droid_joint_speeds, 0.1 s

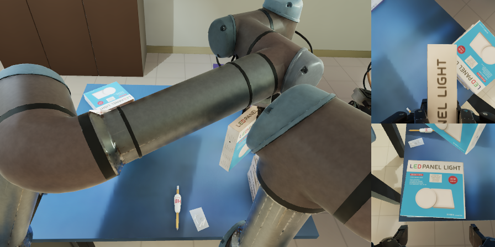R joints 37 -93 98 -81 -79 37, 388 -520 285, 0 30 -95, 100 -2 -1, 87. L joints 26 -62 54 -82 -90 163, 425 -252 345, 0 0 -100, -72 -70 0, 37. Camera -116 -31 837, 72 -5 -69, -3 -100 4

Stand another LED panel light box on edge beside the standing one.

[0.00, 0.00, 0.00, 0.00, 0.00, 0.00, 0.00, 0.00, 0.00, 0.00, 0.00, 0.00, 0.00, 0.59]
